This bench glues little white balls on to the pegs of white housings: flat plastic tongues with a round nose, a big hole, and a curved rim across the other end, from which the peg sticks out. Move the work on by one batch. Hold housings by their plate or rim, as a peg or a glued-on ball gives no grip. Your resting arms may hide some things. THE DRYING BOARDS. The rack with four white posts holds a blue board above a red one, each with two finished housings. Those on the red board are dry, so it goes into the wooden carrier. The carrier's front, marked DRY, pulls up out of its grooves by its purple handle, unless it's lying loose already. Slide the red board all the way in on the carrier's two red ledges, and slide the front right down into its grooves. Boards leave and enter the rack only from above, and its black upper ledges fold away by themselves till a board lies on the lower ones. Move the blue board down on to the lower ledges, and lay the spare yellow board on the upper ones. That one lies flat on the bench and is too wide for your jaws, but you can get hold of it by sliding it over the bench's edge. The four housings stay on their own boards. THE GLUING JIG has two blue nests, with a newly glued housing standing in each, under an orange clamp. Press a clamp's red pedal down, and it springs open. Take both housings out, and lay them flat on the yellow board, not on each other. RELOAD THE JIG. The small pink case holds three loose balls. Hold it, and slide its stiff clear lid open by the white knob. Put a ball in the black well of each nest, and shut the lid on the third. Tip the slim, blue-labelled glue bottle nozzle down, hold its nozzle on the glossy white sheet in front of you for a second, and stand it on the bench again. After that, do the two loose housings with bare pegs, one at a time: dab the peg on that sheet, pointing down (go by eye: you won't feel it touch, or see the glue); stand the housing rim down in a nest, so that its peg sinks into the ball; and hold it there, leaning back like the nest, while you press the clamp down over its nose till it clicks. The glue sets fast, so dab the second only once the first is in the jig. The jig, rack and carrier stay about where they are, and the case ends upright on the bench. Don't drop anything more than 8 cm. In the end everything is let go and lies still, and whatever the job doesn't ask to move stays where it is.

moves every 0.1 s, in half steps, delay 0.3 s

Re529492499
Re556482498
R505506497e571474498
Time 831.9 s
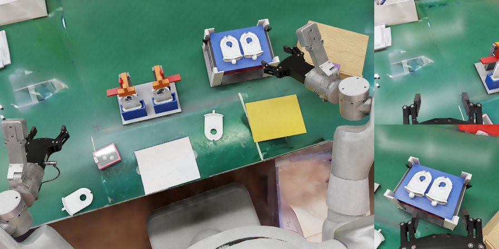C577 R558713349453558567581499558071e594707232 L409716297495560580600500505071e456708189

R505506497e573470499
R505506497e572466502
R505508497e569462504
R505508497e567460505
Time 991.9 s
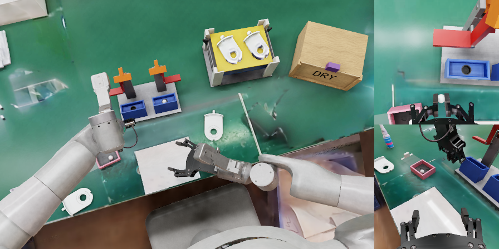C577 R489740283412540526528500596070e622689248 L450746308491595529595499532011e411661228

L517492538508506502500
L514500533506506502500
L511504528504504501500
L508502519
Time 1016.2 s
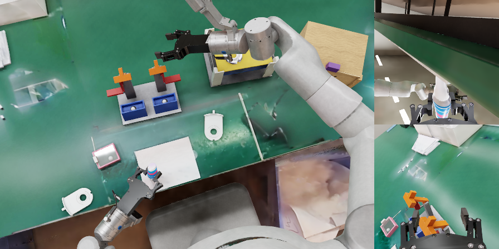C577 R482706352411543517533534588070e597678284 L477742274560507580421522557028e413678174

L501506498
L501506498
L501506498
L501506498
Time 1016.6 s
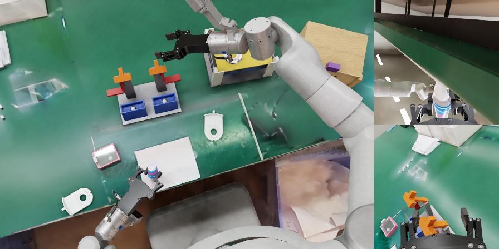C577 R482706352411543517533534588070e597678284 L477743274560506580421521558028e414678174

L499506498
L499506498
L501506498
L501506498
L499506498
L499506498
L499506498
L499506498
L499506498
L499504498
L499504498
L499506498
L499506498
L495472497499500498490
L491440496497500495490
L480442497494498484490
L469464498491496473490
L462484496488494468490
L456490495486492467490
L454494494486492465490
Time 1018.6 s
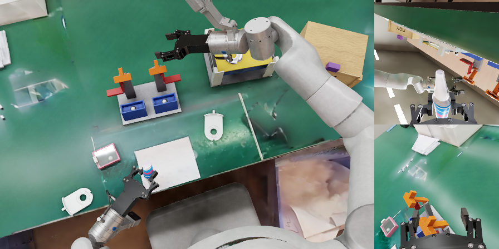C577 R482706352411543517533534588070e597678284 L474735273560505580422528556028e411673173

L454494494486494465490
L453496496486494465490
L453496496486492465490
L453498496486492465490
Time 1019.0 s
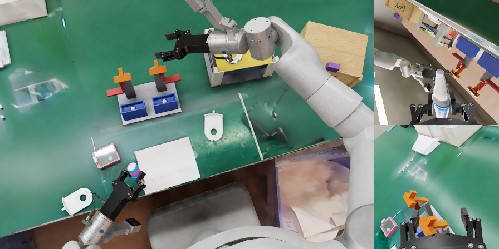C577 R482706352411543517533534588070e597678284 L466733272556499583430552549028e410672172

L456498495486492465490
L453498496486492465490e495494503
L454498494486492465490e495494505
L455498496486494465490
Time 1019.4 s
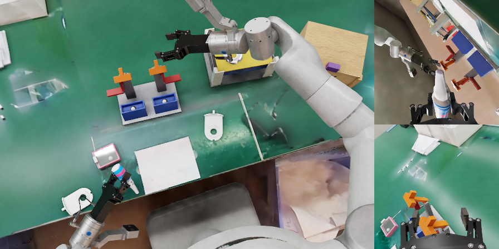C577 R482706352411543517533534588070e597678284 L457732271551494586445574539028e410672171

L455500496486494465490
L453500496486492465490
L454500494486492465490
L454500494486492465490
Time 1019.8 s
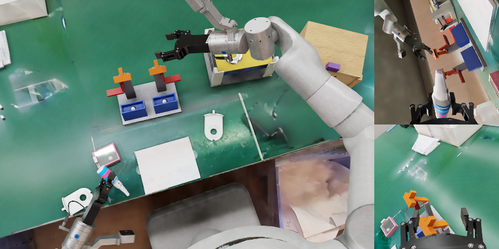C577 R482706352411543517533534588070e597678284 L447732270543490590468591526028e410671171

L452500495486492465490
L453502496486492465490
L453502496486492465490
L454502494486494465490
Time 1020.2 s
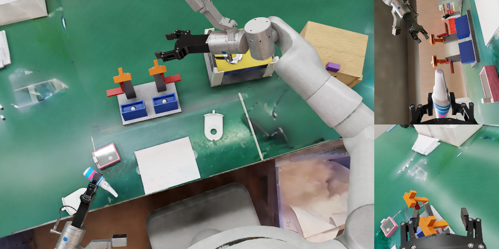C577 R482706352411543517533534588070e597678284 L437733269535490593492599514028e409670171

L454502494486494465490
L453504496486492465490
L453504496486492465490
L453506496486492465490
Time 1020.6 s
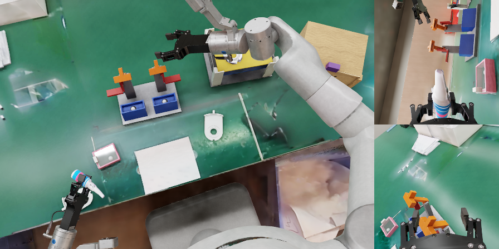C577 R482706352411543517533534588070e597678284 L428734268528491596518598504028e409669170

L453506496486492465490
L454506494486492465490
L454506494486494465490
L456508495484494465490
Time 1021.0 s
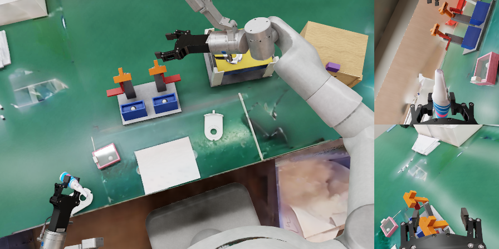C577 R482706352411543517533534588070e597678284 L419735267521495598543590496028e408667170

L453506496486492465490
L455506496486494465490e499492498
L455508496486494465490
L453508496486492465490
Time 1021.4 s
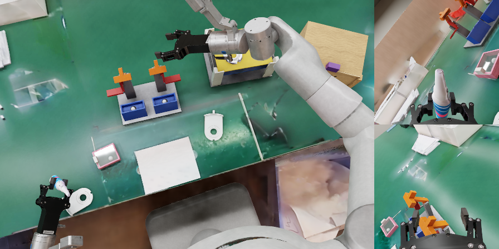C577 R482706352411543517533534588070e597678284 L409737266515501599566574490028e407665170

L456510495486494465490
L455508496486494465490
L455508496486494467490
L457510497486494467490
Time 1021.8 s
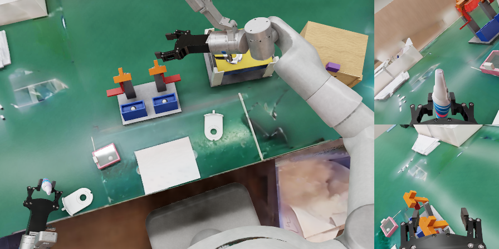C577 R482706352411543517533534588070e597678284 L400739265510508599584553487028e406664171

L455512496486494465490
L457512497486494465490
L459514498488494468490
L475508500492496481490
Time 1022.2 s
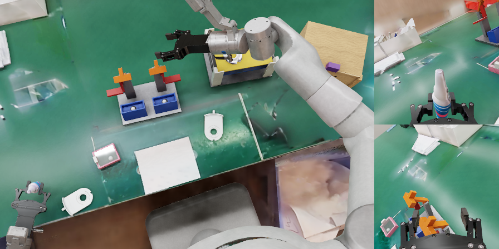C577 R482706352411543517533534588070e597678284 L391742263508516598595527487028e405662173

L481510501495498486490
L483514502496498484490
L481516501495496488490
L491514504498498493490
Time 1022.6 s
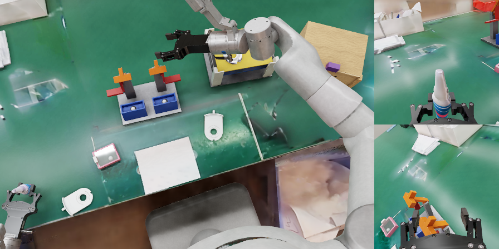C577 R482706352411543517533534588070e597678284 L384745262509522597599508489028e405662174

L497512503e510522494
L499512504e512522495
L498512499
L498512499
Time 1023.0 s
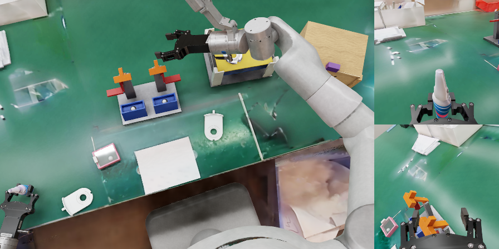C577 R482706352411543517533534588070e597678284 L382748262510524597600500490028e406665175

L499510502
L499508504
L499504504
hold
